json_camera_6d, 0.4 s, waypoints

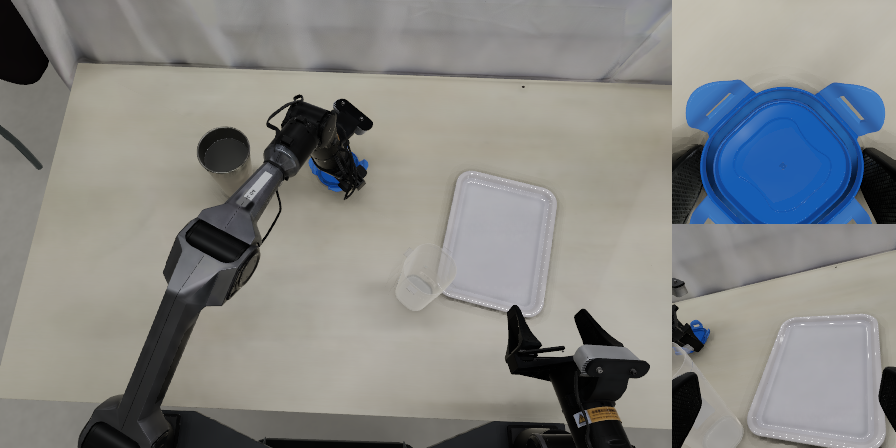R 295 130 704, -9 -75 65, 97 8 23, 99. L 3 -113 996, 18 18 97, 68 69 -26, 88. Camera 912, 0 -34 -94
{"right": {"position": [0.295, 0.130, 0.704], "rotation": [0.231, -0.654, -0.720, 0.969, 0.084, 0.234], "gripper": 0.099}, "left": {"position": [0.003, -0.113, 0.996], "rotation": [0.713, -0.701, 0.002, 0.678, 0.689, -0.256], "gripper": 0.088}}

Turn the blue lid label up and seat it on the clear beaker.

{"right": {"position": [0.295, 0.130, 0.704], "rotation": [0.231, -0.655, -0.720, 0.969, 0.084, 0.234], "gripper": 0.099}, "left": {"position": [0.003, -0.118, 0.981], "rotation": [0.712, -0.702, 0.003, 0.679, 0.688, -0.258], "gripper": 0.079}}
